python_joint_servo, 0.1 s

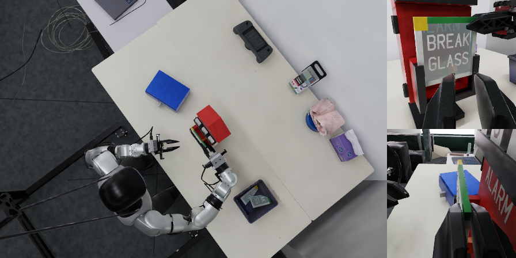R joints -68 -44 40 34 57 3 73, 342 -21 216, 0 100 -10, 100 0 2, 5. L joints 8 27 -22 -44 -15 5 3, 254 49 178, 85 -50 16, -51 -86 1, 14. Camera 229 -99 1504, 9 12 -99, 80 -60 0
right.servo_j([-1.188, -0.771, 0.705, 0.588, 0.999, 0.050, 1.274])
right.gripper.move(0.005)
left.servo_j([0.144, 0.471, -0.379, -0.761, -0.269, 0.092, 0.057])
left.gripper.move(0.014)

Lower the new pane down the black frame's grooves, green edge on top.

right.servo_j([-1.176, -0.746, 0.717, 0.616, 0.982, 0.032, 1.275])
right.gripper.move(0.000)
